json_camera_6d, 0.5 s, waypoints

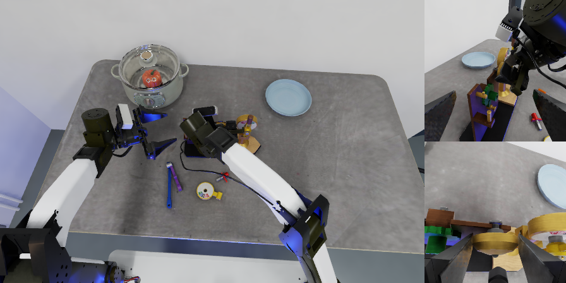R 27 -45 756, 21 -30 93, 97 -9 -24, 50. L -129 -40 678, 91 -23 36, 38 82 -43, 88. Camera 820, 1 -46 -89
{"right": {"position": [0.027, -0.045, 0.756], "rotation": [-0.156, -0.950, -0.270, 0.966, -0.090, -0.243], "gripper": 0.050}, "left": {"position": [-0.129, -0.040, 0.678], "rotation": [0.191, -0.528, -0.828, 0.379, 0.817, -0.434], "gripper": 0.088}}

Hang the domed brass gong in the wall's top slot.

{"right": {"position": [0.027, -0.042, 0.762], "rotation": [-0.153, -0.950, -0.274, 0.967, -0.087, -0.238], "gripper": 0.009}, "left": {"position": [-0.129, -0.040, 0.678], "rotation": [0.190, -0.530, -0.827, 0.378, 0.817, -0.436], "gripper": 0.088}}
